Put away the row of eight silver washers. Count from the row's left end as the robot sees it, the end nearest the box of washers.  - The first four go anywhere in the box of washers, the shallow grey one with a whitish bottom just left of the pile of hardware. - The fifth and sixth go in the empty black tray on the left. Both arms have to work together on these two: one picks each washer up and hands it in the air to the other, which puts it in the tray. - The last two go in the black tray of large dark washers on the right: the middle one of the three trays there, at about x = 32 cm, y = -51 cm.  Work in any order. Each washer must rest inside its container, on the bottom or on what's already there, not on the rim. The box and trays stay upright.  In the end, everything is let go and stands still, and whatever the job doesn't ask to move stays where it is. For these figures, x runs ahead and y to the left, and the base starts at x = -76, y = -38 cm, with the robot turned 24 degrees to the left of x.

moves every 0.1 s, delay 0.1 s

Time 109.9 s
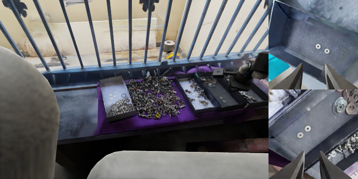C547 R614616363517595527538469587023e612529272 L378607334487594532582529451035e411512251

hold
hold
hold
hold
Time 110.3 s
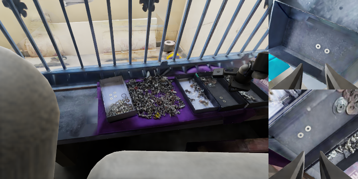C547 R614616363517595526538469587023e612529272 L378607334487594532582529451035e411512251

hold
hold
hold
hold
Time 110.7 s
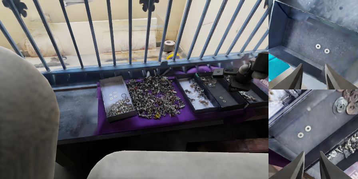C547 R614616363517595526538469587023e612529272 L378607334487594532582529451035e411512251

hold
hold
hold
hold
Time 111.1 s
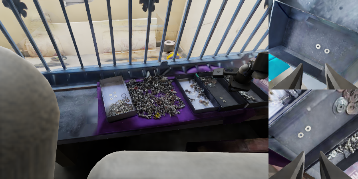C547 R614616363517595526538469587023e612529272 L378607334487594532582529451035e411512251

done
